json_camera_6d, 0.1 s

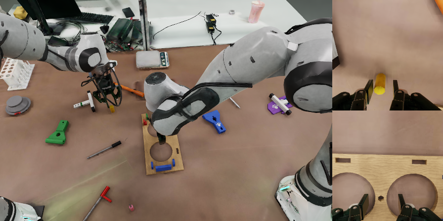R -24 120 954, 4 64 77, 18 75 -64, 53. L -271 -32 1062, 12 79 61, 92 -32 24, 37. Camera 857, 0 -62 -79
{"right": {"position": [-0.024, 0.120, 0.954], "rotation": [0.983, -0.165, 0.084, 0.181, 0.751, -0.635], "gripper": 0.053}, "left": {"position": [-0.271, -0.032, 1.062], "rotation": [-0.379, -0.528, 0.760, 0.918, -0.318, 0.236], "gripper": 0.037}}

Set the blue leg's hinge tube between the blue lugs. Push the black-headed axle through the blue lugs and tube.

{"right": {"position": [0.008, 0.079, 0.914], "rotation": [0.921, -0.323, 0.218, 0.388, 0.719, -0.576], "gripper": 0.055}, "left": {"position": [-0.268, -0.044, 1.010], "rotation": [-0.178, -0.577, 0.797, 0.982, -0.153, 0.108], "gripper": 0.037}}
